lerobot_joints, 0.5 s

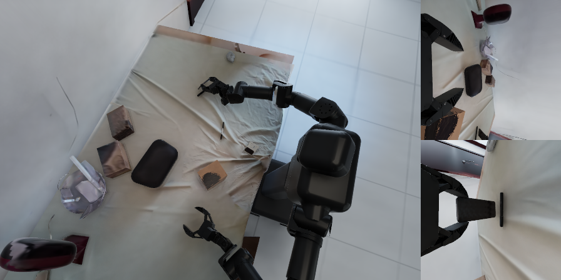R joints -45 -33 42 -50 114 -11 34, 690 -463 146, 75 -42 -50, 49 87 0, 69. L joints 21 107 -30 -117 82 -39 14, 478 381 303, 92 -25 -31, -26 -97 0, 92. Camera 386 303 1449, 10 -28 -96, -94 -33 0
{"right_j1.pos": -45.5, "right_j2.pos": -33.0, "right_j3.pos": 42.2, "right_j4.pos": -50.5, "right_j5.pos": 113.6, "right_j6.pos": -10.6, "right_j7.pos": 34.4, "right_grip.pos": 73, "left_j1.pos": 21.3, "left_j2.pos": 106.7, "left_j3.pos": -30.4, "left_j4.pos": -117.0, "left_j5.pos": 81.9, "left_j6.pos": -39.3, "left_j7.pos": 14.5, "left_grip.pos": 98}

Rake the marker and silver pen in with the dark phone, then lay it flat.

{"right_j1.pos": -46.9, "right_j2.pos": -31.9, "right_j3.pos": 42.1, "right_j4.pos": -47.8, "right_j5.pos": 113.1, "right_j6.pos": -11.9, "right_j7.pos": 33.6, "right_grip.pos": 29, "left_j1.pos": 21.3, "left_j2.pos": 106.7, "left_j3.pos": -30.4, "left_j4.pos": -117.0, "left_j5.pos": 81.9, "left_j6.pos": -39.3, "left_j7.pos": 14.5, "left_grip.pos": 97}
